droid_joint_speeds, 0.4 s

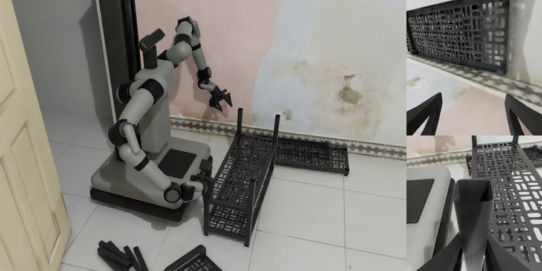R joints -26 80 -56 -94 48 -37 -69, 322 -224 340, -2 93 -36, 100 -1 -8, 22. L joints -42 103 -97 -104 -13 -2 17, 202 459 284, 58 3 -81, -81 -3 -58, 66. Camera 732 -1462 1451, -27 78 -56, 94 33 0

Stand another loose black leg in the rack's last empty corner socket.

[0.04, -0.05, 0.01, 0.05, -0.02, -0.08, 0.01, 0.91, 0.00, 0.00, 0.00, 0.00, 0.00, 0.00, 0.00, 0.27]
